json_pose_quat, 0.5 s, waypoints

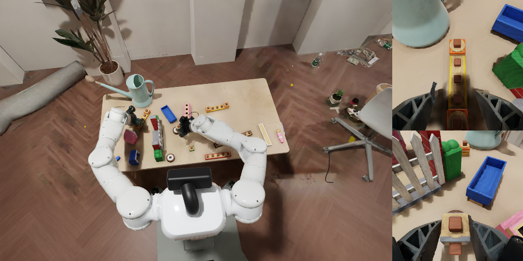R 536 64 67, 35 61 -71, 86 -51 -1, 31. L 616 331 62, 44 -25 -86, -48 -88 0, 51. Camera -138 -21 1304, 46 -1 -89, -6 -100 -2
{"right": {"position": [0.536, 0.064, 0.067], "rotation": [0.194, -0.803, -0.456, -0.331], "gripper": 0.031}, "left": {"position": [0.616, 0.331, 0.062], "rotation": [0.067, 0.935, -0.241, 0.252], "gripper": 0.051}}

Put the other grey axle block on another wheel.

{"right": {"position": [0.541, 0.076, 0.063], "rotation": [0.193, -0.802, -0.458, -0.330], "gripper": 0.000}, "left": {"rotation": [0.067, 0.935, -0.240, 0.253]}}
